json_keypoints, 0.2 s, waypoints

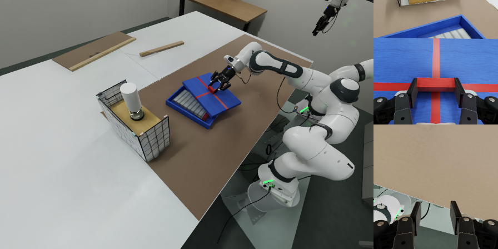R 311 -571 328, 0 0 -100, 34 -94 0, 40. L 578 278 103, 21 72 -67, 96 -27 1, 57. Camera 264 981 717, 32 -49 -81, -74 -66 11
{"right": {"points": [310.8, -570.9, 447.5, 300.7, -542.5, 327.5, 321.3, -599.0, 327.5]}, "left": {"points": [553.4, 192.4, 183.5, 615.0, 267.8, 103.6, 541.3, 288.7, 103.2]}}

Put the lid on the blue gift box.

{"right": {"points": [310.5, -570.6, 446.8, 300.2, -542.2, 326.9, 320.8, -598.7, 326.8]}, "left": {"points": [588.8, 242.2, 190.5, 614.0, 332.5, 113.4, 577.0, 335.3, 113.5]}}
